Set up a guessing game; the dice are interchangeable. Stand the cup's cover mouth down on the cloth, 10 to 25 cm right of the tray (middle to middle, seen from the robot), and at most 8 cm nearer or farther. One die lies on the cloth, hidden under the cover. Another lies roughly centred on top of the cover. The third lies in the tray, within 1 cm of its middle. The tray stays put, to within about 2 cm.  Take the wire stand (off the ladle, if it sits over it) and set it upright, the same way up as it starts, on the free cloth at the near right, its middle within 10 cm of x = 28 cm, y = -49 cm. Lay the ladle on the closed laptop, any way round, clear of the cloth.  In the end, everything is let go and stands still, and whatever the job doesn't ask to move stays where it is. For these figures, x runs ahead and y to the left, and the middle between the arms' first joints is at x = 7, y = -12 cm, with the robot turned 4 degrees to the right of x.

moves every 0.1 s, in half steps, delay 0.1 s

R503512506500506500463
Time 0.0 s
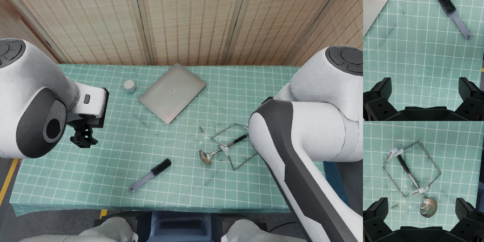C568 R559643298499600500496500400085e557557181 L434639301500600504497504400085e432558180

R509524511500510500463
R517550525500526500467
R522568535500542500477
R523578539499560499487
R522576538500574497500
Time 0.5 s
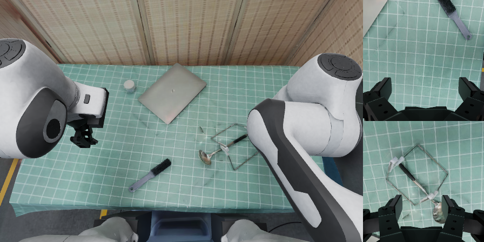C568 R563654303499600500471499404049e555554190 L434639301500600504497504400085e432558180

R522572538500578497500
R522572538501580499500
R522576538500564500500
R523572539500550497500
R516552529499530499500
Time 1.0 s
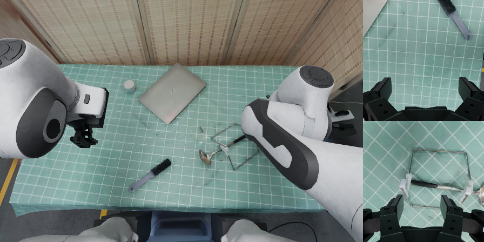C568 R569674312500600500418500443048e554549210 L434639301500600504497504400085e432558180

R512534522500514497500
R506510508501506499500
R503502503
hold
hold
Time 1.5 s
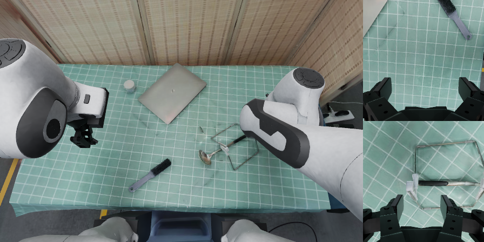C568 R571680316500600500412500452048e556549221 L434639301500600504497504400085e432558180

hold
R506510503
R511520505
R519544512500496500500
R521560515500492500500
R516566512
R510560507
R501548504
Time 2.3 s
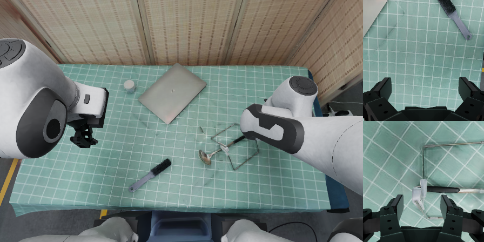C568 R574692318500600500414500450048e560551232 L434639301500600504497504400085e432558180

R503544503
R501534501
R501526501
R501510501500500500460
R501504501500500500460
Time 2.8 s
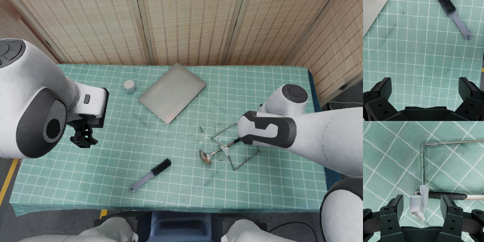C568 R574701318500600500414500450046e562553241 L434639301500600504497504400085e432558180

R503500503500500500460
R501500501500500500466
R501500501500500500476
R501502499500500500478
R501502501500500500478
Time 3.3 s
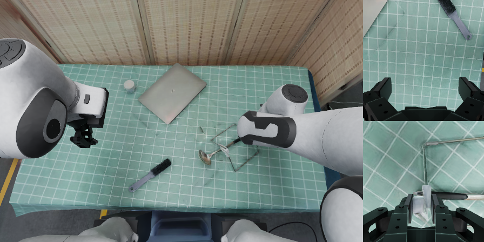C568 R574701318500600500414500450022e562553240 L434639301500600504497504400085e432558180

R500502500500500500478
R500488500
R500476500
R500444500
R499422499
R496422499499498501490
R496436499499494501490
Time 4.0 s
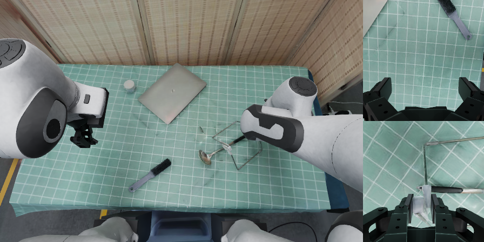C568 R575690318501600500414501449022e560551231 L434639301500600504497504400085e432558180

R497442494499478501490
R497434489500464500490
R491438469500442500490
R486456454499424501490
R485484432499422501490
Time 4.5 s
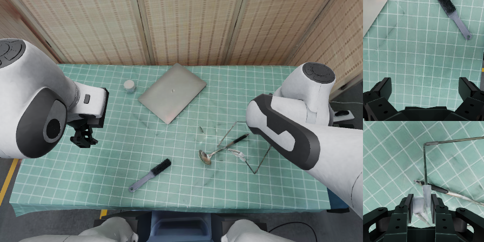C568 R574675315501600500438501422022e556549216 L434639301500600504497504400085e432558180

R486496425501424501490
R483508428501440501490
R485514435501456501490
R491524458500474500490
R494528469500488500490
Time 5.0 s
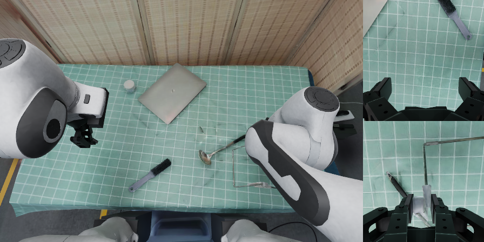C568 R570676298500600500488500401022e555551200 L434639301500600504497504400085e432558180

R495552482
R497572489
R499570496
R499546501
R499512504
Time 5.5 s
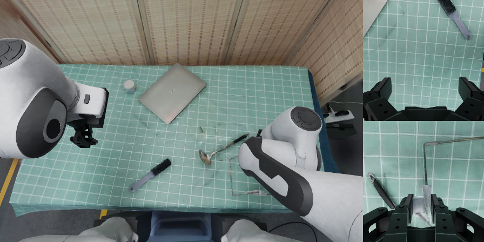C568 R569690294500600499492499400022e557550208 L434639301500600504497504400085e432558180

hold
hold
hold
R500508500
R500518500
R500536500
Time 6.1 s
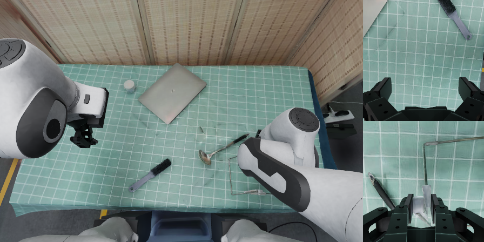C568 R569692294500600500492500400022e557549211 L434639301500600504497504400085e432558180

R500546500
R499536501
R499524501
R500512503
R500514500
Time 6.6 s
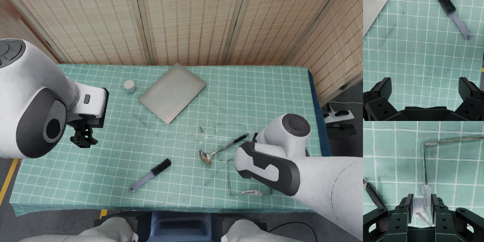C568 R569700294500600500492500400022e558549221 L434639301500600504497504400085e432558180

R500510500500500500522
R499504501500500500522
R500500500500500500522
R500500500500500500514
hold
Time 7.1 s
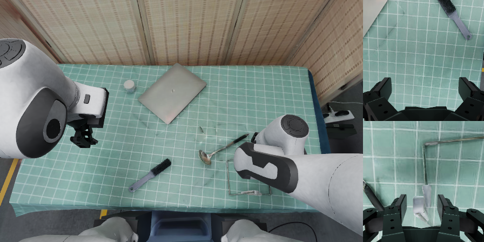C568 R569701294500600500492500400042e559550223 L434639301500600504497504400085e432558180

hold
hold
R500486500 L511506500500500500460
R500470500 L524512501500498500460
R506438500 L559526502500496500460
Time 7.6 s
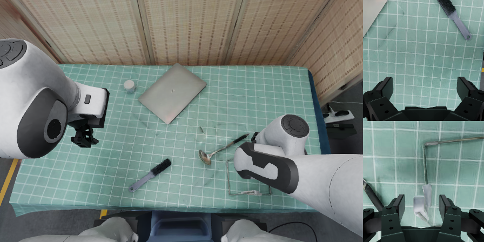C568 R569700294500600500492500400044e559550221 L435639301500600503497503400077e432558181

R510418498 L582538504500494500460
R542426499 L606550505500492500465
R574448499 L613554507500488500475
R612468502 L617554505500486500484
R626468505 L617552505500484500494
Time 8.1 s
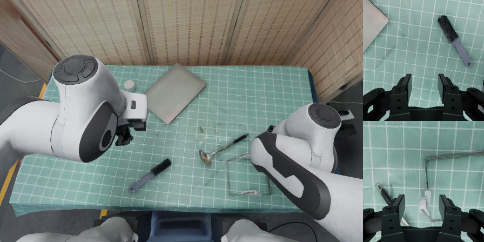C568 R579684295500600500491500400044e557550204 L459650301499600503505503400032e433555188

R620468505 L616552506499480499500
R608472504 L618552508499478499500
R569482503 L618554508499478499500
R544488503 L619552506500478500500
R516496501 L617552505500478500500
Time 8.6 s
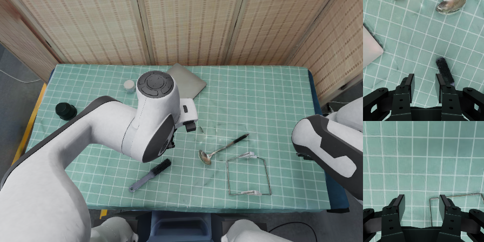C568 R605677296500600500491500400044e560550207 L489664302500600502524502403028e439551206

R506498500 L618552508500478500500
L613552509500480500500
L616554509499484501500
L618554508499486501500
L619554509500488500500
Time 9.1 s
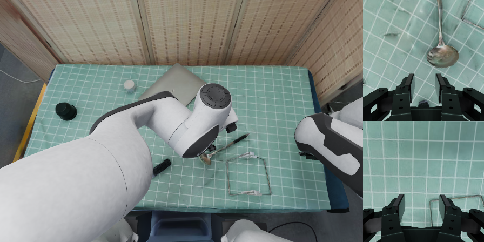C568 R606676296500600500492500400044e560550208 L519678302500600500540500409028e447552232

L606548508500490500500
L593542507500492500500
L560526507
L538516506
L513504504
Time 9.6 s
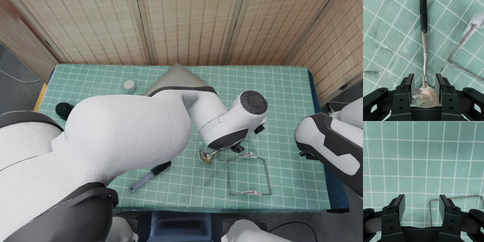C568 R606676296500600500492500400044e560550208 L542688303500600500547499411028e455562254

L504500501
hold
hold
L503516503
L506532503
L511564505
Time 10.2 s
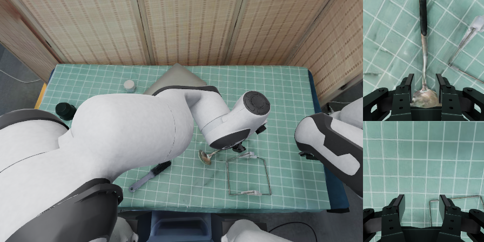C568 R606676296500600500492500400044e560550208 L543690304500600500547500411028e457563256

L514582505
L511582505
L509572506
L503552506
L503544503
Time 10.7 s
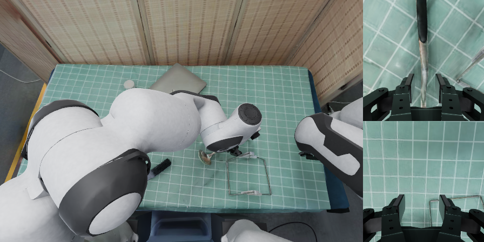C568 R606676296500600500492500400044e560550208 L545708304500600499547500411028e463572265

L504532501
L504524501
L503512503503500500472
L503504503500500500472
L501500501500500500476
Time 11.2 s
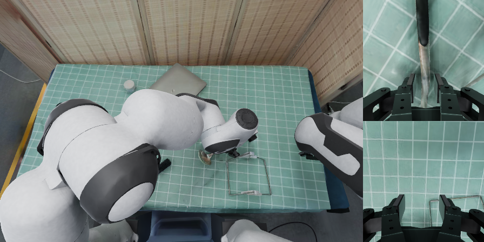C568 R606676296500600500492500400044e560550208 L545715304500600500547500412020e465576268

L501500501500500500485
L501502499500500500488
L501502499500500500488
L500488500500500500488
L500476500
L500442500
L497418497
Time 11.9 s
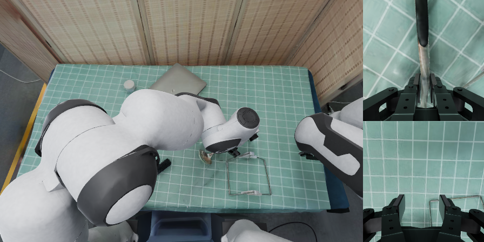C568 R606676296500600500492500400044e560550208 L546712305500600500547501412012e464574266

L490398504
L485398510
L465426533
L450452552
L429484576
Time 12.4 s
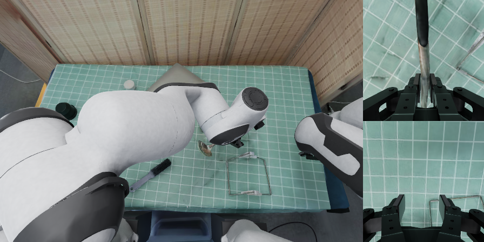C568 R606676296500600500492500400044e560550208 L541689310499600501547501412012e457564257

L420498589
L415502593
L418502593
L421502593
L421502593
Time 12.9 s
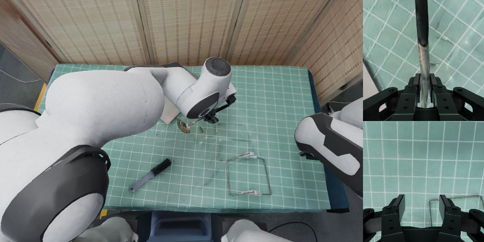C568 R606676296500600500492500400044e560550208 L520689333499600501547501412012e449564261

L422502595
L422502595
L421500596
L420502595
L424506590
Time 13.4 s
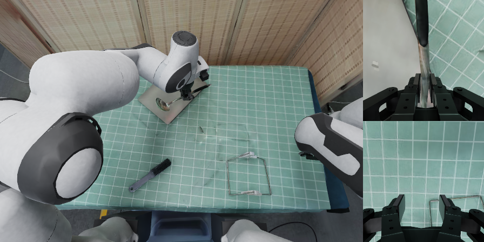C568 R606676296500600500492500400044e560550208 L498690358499600501547501412012e443570270

L429510585
L452534562
L468552542
L490554516
L499538510
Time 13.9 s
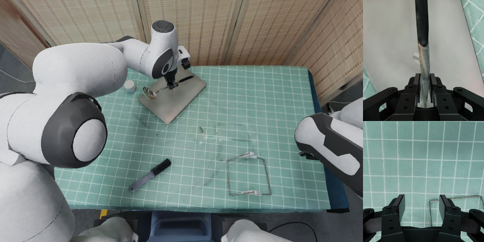C568 R606676296500600500492500400044e560550208 L484698374500600500547500412012e440578279

L501510504
hold
L497498503
hold
hold
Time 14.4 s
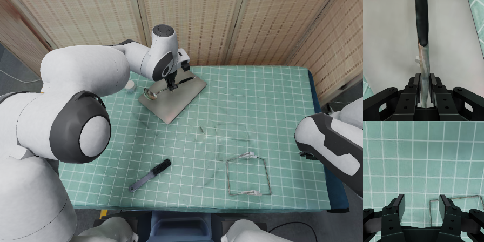C568 R606676296500600500492500400044e560550208 L484701375500600500547500412012e440581282

hold
L500508500
L500520500
L500536500
L501544501
L500534503
L501522504
L501512504
